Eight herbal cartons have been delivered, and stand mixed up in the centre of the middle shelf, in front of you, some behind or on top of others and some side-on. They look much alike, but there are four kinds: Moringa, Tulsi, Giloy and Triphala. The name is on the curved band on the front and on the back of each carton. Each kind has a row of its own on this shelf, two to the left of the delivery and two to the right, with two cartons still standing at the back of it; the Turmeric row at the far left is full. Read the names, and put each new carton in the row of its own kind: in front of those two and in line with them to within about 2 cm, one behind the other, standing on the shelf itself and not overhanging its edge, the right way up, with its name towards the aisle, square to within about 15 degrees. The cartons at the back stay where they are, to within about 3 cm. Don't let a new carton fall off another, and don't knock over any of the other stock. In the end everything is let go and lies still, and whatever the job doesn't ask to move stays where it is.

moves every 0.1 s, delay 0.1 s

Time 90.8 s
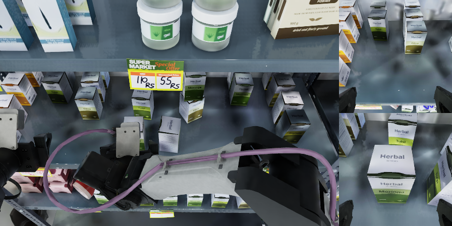C551 R475647342497545589600496506086 L420626333499547588600500501077

R497491501505502501500
R497491501505502501500
R497491501505502501500
R497491501505502501500
R497491501504501501500
R497493500503501501500
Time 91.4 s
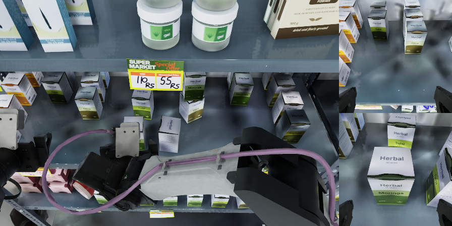C551 R475646342498543590600496504086 L420626333499547588600500501077

R498495501
R498496501
R499498501
hold
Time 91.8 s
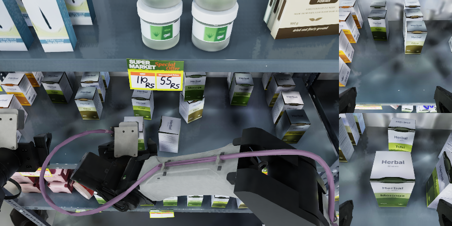C551 R475645342498541591600497504086 L420626333499547588600500501077

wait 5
R496505511500500501500
R493511521499500502500
R494516531
R497518537
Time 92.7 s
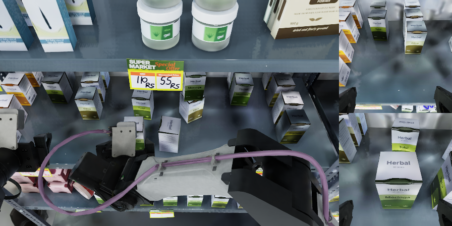C551 R473647345498540592600498503086 L420626333499547588600500501077

R499515537
R497512532
R495508523498497501500
R494506517498497502500
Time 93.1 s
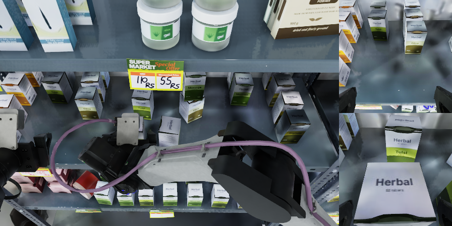C551 R474652356501540592600497500086 L420626333499547588600500501077

R496503509498497501464
R499499502499498500464
R499499500498498500477
R500500500498498500491
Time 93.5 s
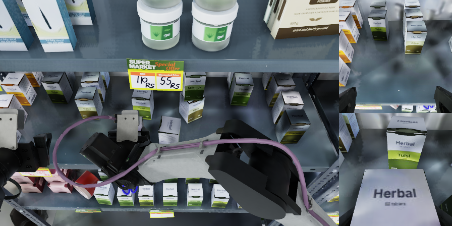C551 R473652357500540592600497501056 L420626333499547588600500501077

R501500501498499500491
R501500502498499500491
R501500502
R499485502499499501490
R498470503500499503490
R498464503500499503490
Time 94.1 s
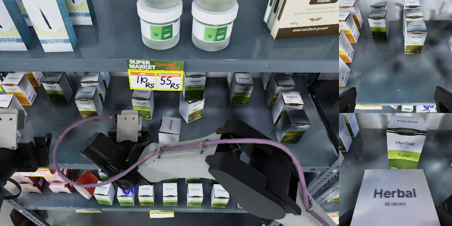C551 R473652357500540591600496501056 L420626333499547588600500501077

R498459503500499504490
R499460503500499504490
R499461503500499505490
R500469502500499504490
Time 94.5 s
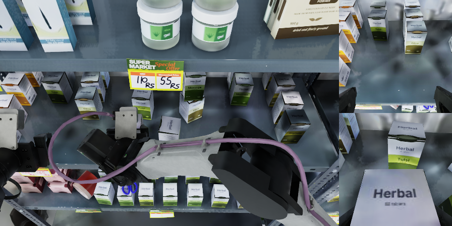C551 R473648357501541591600495501056 L420626333499547588600500501077

R500476502500499504490
R501482502500499503490
R501484502500499503490
R501487502500499503490
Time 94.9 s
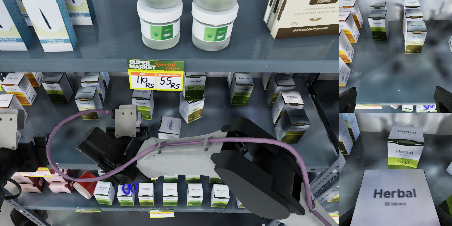C551 R473648357501541591600495501056 L420626333499547588600500501077

R501488501500499503490
R501488501500499503490
R501488501500499503490
R501488501500499503490
R501488502500499503490
R501488502500499503490
R500487501500499503490
R499487501500499503490
R500487501
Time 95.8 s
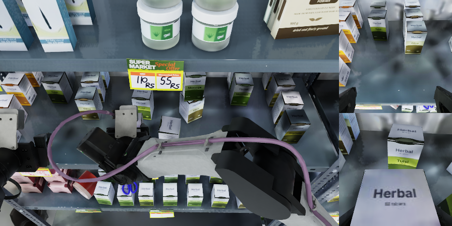C551 R473648357501542591600495502056 L420626333499547588600500501077

R500488501
R500488501
R500488501
R500488501
R500488501
R500489501
R500493501
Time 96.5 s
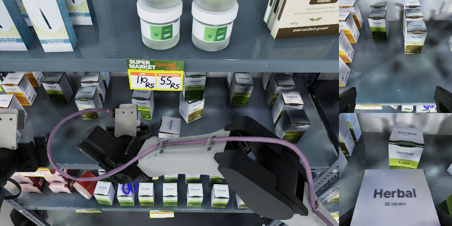C551 R473645357499541591600497502056 L420626333499547588600500501077

R500498501
hold
hold
R502493488501498502490
R503486475502496504490
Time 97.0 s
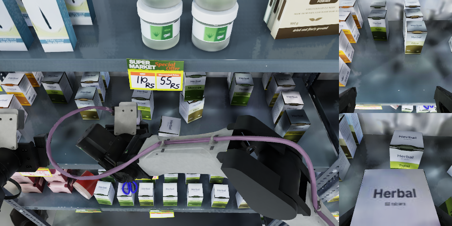C551 R475645356499542591600497503056 L420626333499547588600500501077

R507484464502495504490
R504481457503494505490
R501485461503494505490
R510491465502496504490
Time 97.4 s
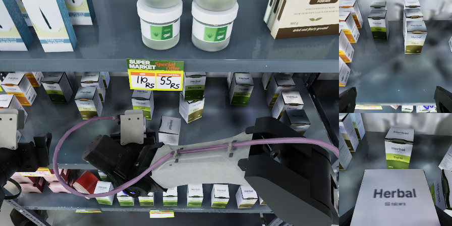C551 R477641345492541591599498510056 L420626333499547588600500501077

R520495469502497503490
R519497478502499503490
R523495483502499503490
R526494486502500504490
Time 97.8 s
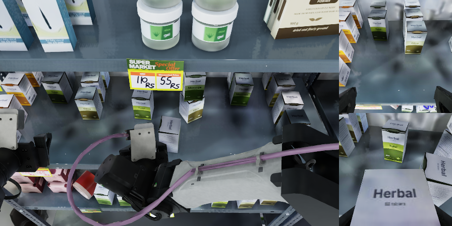C551 R484641337488542590599498514056 L420626333499547588600500501077

R532497487502500502490
R534497492501500502490
R534498497501500503490
R538500500
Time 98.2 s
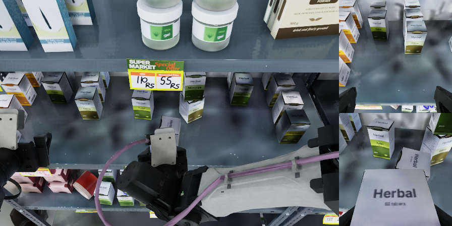C551 R499640333487541590599498515056 L420626333499547588600500501077

R527501502
R527500506
R528500508500500502490
R536501509500501501490
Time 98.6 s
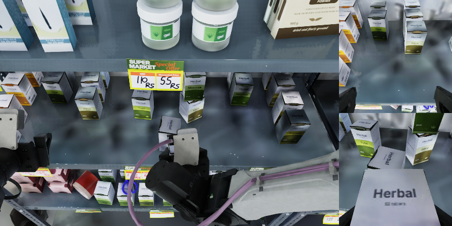C551 R511640335488541590599499513056 L420626333499547588600500501077

R537500516500502501490
R533499521500502501490
R531500524501502501490
R528500527501502501490
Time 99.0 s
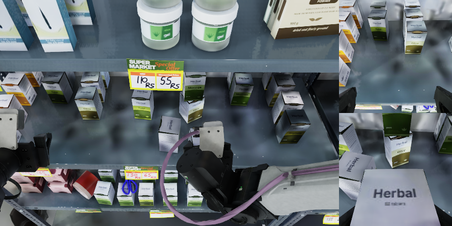C551 R523639341493541591600499508056 L420626333499547588600500501077

R525500530
R523498532501500501490
R512497523
R510501522501498500490
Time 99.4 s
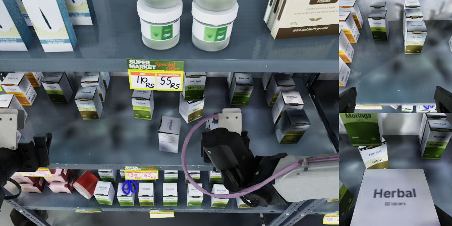C551 R534640351498541591600499502056 L420626333499547588600500501077

R512505525500498500490
R518509531499499499490
R515511525
R511508526499498499490
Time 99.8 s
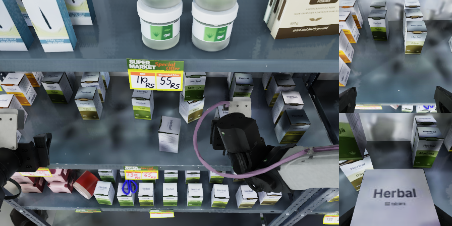C551 R542640359501541591600498499056 L420626333499547588600500501077

R508501530501497501490
R511496538502497502490
R509494535503498502490
R507494534503497503490
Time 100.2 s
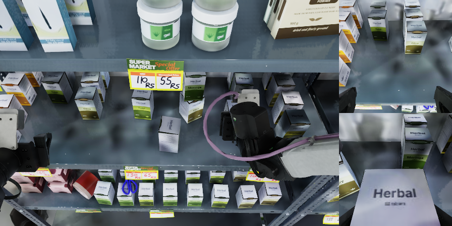C551 R549640368503542591600498498056 L420626333499547588600500501077

R510497535503496502490
R511500535502496502490
R516503536503497501490
R514504536503496501490
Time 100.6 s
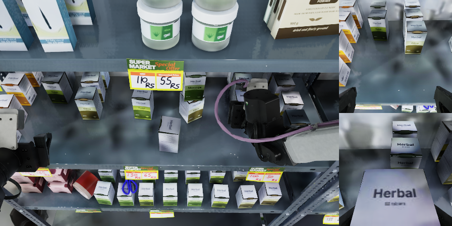C551 R555641375504542590600498497056 L420626333499547588600500501077

R509508532503495502490
R506510529503495502490
R498515518503495502490
R493517511503495502490
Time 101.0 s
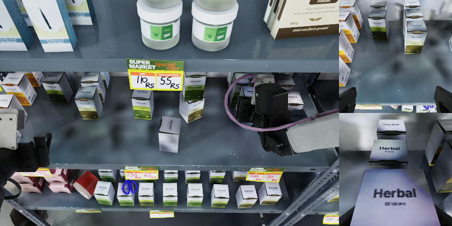C551 R561647382503543590600498498056 L420626333499547588600500501077

R492517506502496502490
R494516503502497501490
R495514501501497501490
R496515501
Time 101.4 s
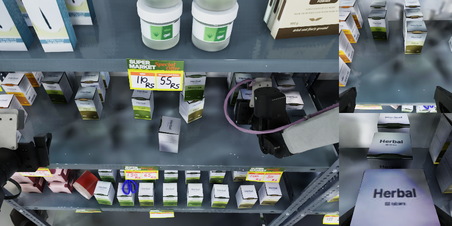C551 R560650382502543590600498499056 L420626333499547588600500501077

R496514501
R496515501
R496517501
R496511502
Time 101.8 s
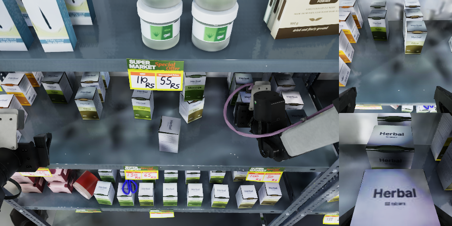C551 R560652382501542591600498500056 L420626333499547588600500501077

R495507503500499501490
R496507502
R496507502
R497507502
R497507502
R498507502
R498507502
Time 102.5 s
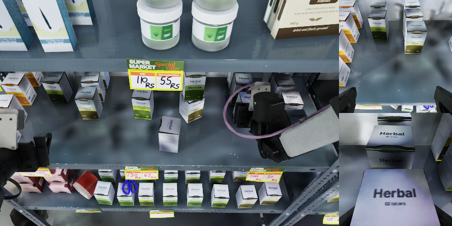C551 R560652382501542591600498500056 L420626333499547588600500501077

R498507502
R497507502
R498507502
R498507501
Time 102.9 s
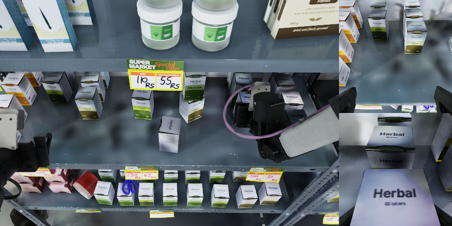C551 R560652383501541591600498500056 L420626333499547588600500501077

R498507501
R498507501
R498507501
R498507501
R498507501
R498507501
R499507500
R499506499
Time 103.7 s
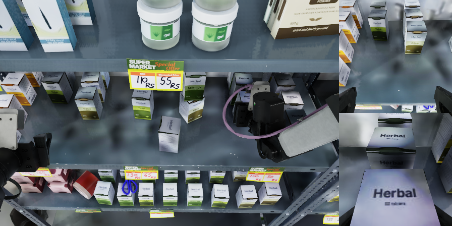C551 R560652383501540592600499500056 L420626333499547588600500501077

R499506498
R499506498
R499506498
R499506498
R500506498
R500506498
R500506498
R500506498497500500523
R500506498498500500524
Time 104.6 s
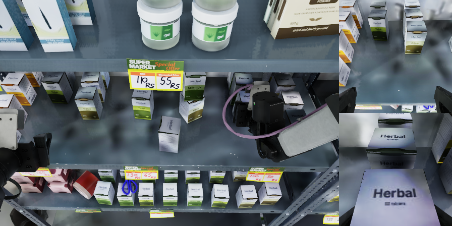C551 R560652384501541591600499500062 L420626333499547588600500501077

R500505498498500500517
hold
R500495500
R500494501
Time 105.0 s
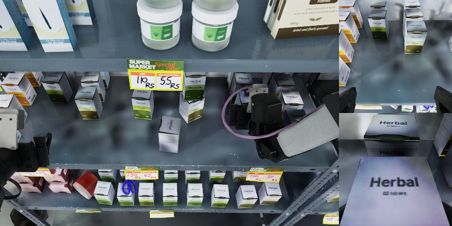C551 R560655383501544590600498500078 L420626333499547588600500501077

R500490488502501500500 L507505503498501500508
R501486475501502500500 L514511506497501500508
R501481463 L525515509497503500505
R501473460503502500500 L529518511496502500500
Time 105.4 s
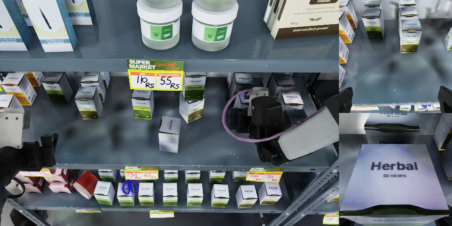C551 R559654375500546589600498501078 L428629335506550586600500494085

R501467461504496501500 L534517513497501501500
R503469458502491500500 L536515514498500501500
R506469456501486500500 L539514514500498501500
R506470456500481499500 L539512514502496501500
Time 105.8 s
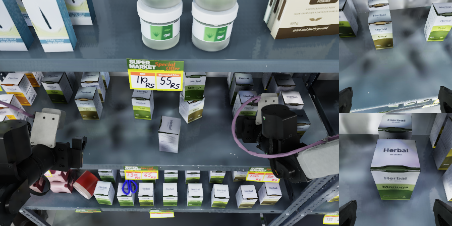C551 R560645364493544589600500507078 L442635338514555582599500483085

R506473456501478498500 L544508514504494500500
R504478455500475498500 L547504515506493499500
R499484452501473498500 L552498515509491497500
R495487451501471498500 L555492516512490495500
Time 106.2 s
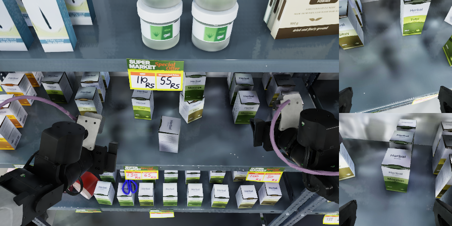C551 R565632351474538589596502527078 L464645339516560578597504477085

R492490451501472498500 L558488516514489493500
R490492453501473499500 L559485516516489491500
R488494458501476499500 L554489512515488490500
R488495463501479500500 L550493509514489491500
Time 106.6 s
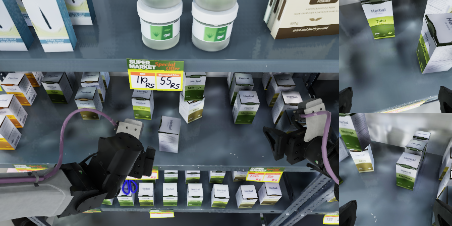C551 R566624339457533584589500545078 L484647340515553583598504479085

R488497470501483500500 L541494507512490492500
R490496476502486500500 L534496505511491493500
R492496484502490500500 L524496504509492495500
R494496490503493499500 L518498503508493497500
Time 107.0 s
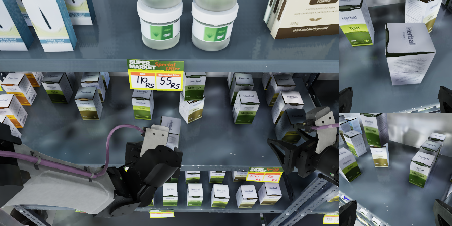C551 R565624334448533579584502554078 L495649341514547587598502482085

R495495494503495499500 L509496503506494498500
R497493496504497499500 L503495503505495498500
R498492497505497499500 L500494503503496498500
R499492498505498498500 L499495503503497499500
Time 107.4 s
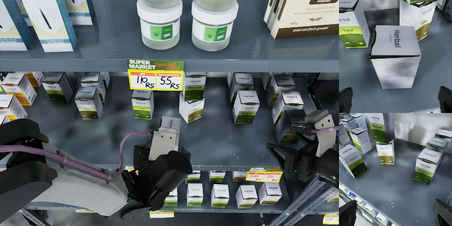C551 R564625332446534577583504556078 L498649341513544589599501485085

R499491499505498498500 L499497502502497500500
R499492499505498498500 L499497502502497500500
R499491499506498498500 L499497502502497501500
R499491499506498498500 L499497502502497501500
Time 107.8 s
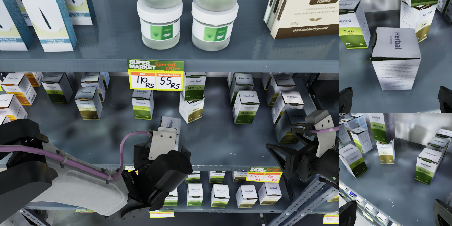C551 R564625332446534577583504556078 L498649341513543589599500486085

R499491499506499498500 L499498502502498501500
R499491499506499499500 L499498501
R499491500506499499500 L499499501
R500492500505499499500
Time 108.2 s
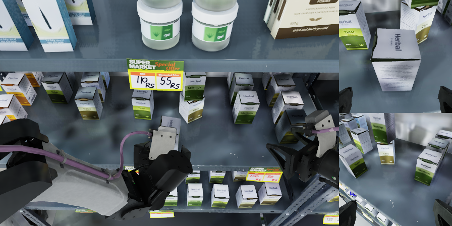C551 R564625332446534577582504556078 L498648341513543589599500486085

R500492500505499499500
R499492500505499499500
R499492500505499499500
R499492500505499499500
R500492500505499498500
R500492500505499498500
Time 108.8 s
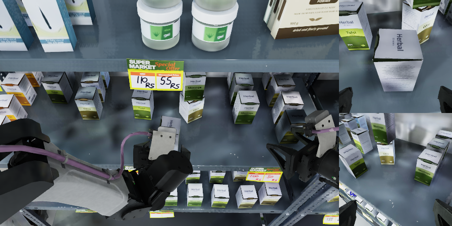C551 R564625332446534577582504556078 L498648341511542590599501487085

R500492500505499499500 L501498501
R499492500505499499500
R499492500505499499500
R499492500505499499500
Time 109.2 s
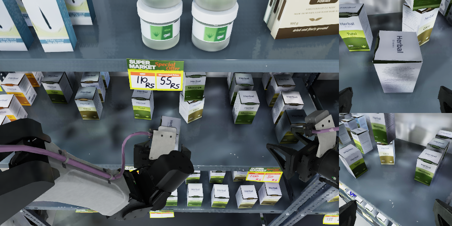C551 R564625332446534577582504556078 L498648342511541590599501488085

R500492500505499499500
R500492500505499498500
R499492500505499499500
R499492500505499499500 L504504510
R499492500505499499500 L509507521500501499500
R500492500505499499500 L511511530
R500492500505499498500 L509512535500503498500
R500492500505499498500 L509510532500504498500
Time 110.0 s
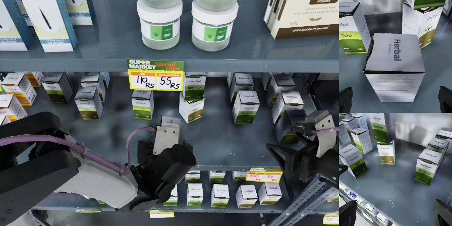C551 R564625332446534577582504556078 L499652351509542590599502489085

R499492500505499499500 L510508528500504498500
R499492500505499499500 L510505521500504498500
R499492500505499499500 L509504516500504498500
R500492500505499499500 L504502508500503499464
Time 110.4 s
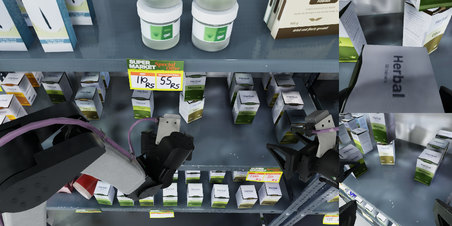C551 R564625332446534577582504556078 L501654357510542590599501488077

R500492500505499498500 L500501501500502500464
R499492500505499499500 L499500499499502500476
R499492500505499499500 L499501499499502500491
R499492500505499499500 L498501499499501500492
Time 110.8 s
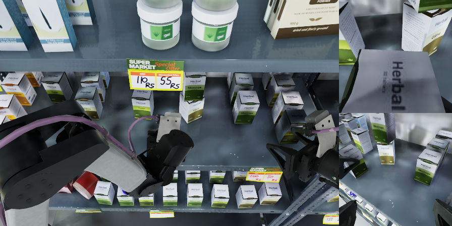C551 R564625332446534577582504557078 L501654358511542590599501488054

R500492500505499499500 L499501499499502500492
R500493500505499499500 L499501499
R499493500505499499500 L501488500500502499490
R499492500505499499500 L503476502501501498490
R499493500505499499500 L503469502
R500493500505499499500 L503464502502501497490
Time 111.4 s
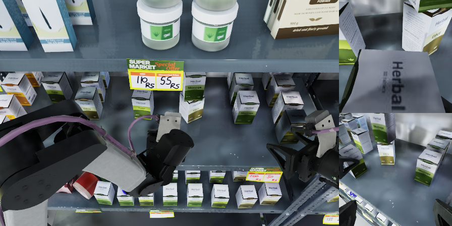C551 R564625332446534577582504557078 L501652357510542590599502488054

R500493500505499499500 L502469502502501497490
R499493500505499499500 L500478501
R499493500505499499500 L499489500
R499493500505499499500 L498494500500501500490
